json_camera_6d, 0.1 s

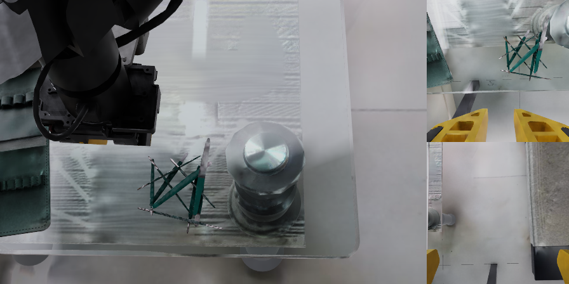R 390 -79 451, 7 -5 100, 100 3 -7, 94. L -93 -9 608, 4 38 92, 100 5 -6, 20. Camera 696, -6 -44 -89
{"right": {"position": [0.390, -0.079, 0.451], "rotation": [0.031, -0.998, -0.053, 0.997, 0.034, -0.066], "gripper": 0.094}, "left": {"position": [-0.093, -0.009, 0.608], "rotation": [0.067, -0.924, 0.376, 0.997, 0.048, -0.061], "gripper": 0.020}}

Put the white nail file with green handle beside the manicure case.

{"right": {"position": [0.390, -0.079, 0.451], "rotation": [0.031, -0.998, -0.053, 0.997, 0.034, -0.066], "gripper": 0.094}, "left": {"position": [-0.049, 0.013, 0.647], "rotation": [0.037, -0.894, 0.447, 0.998, 0.007, -0.069], "gripper": 0.018}}
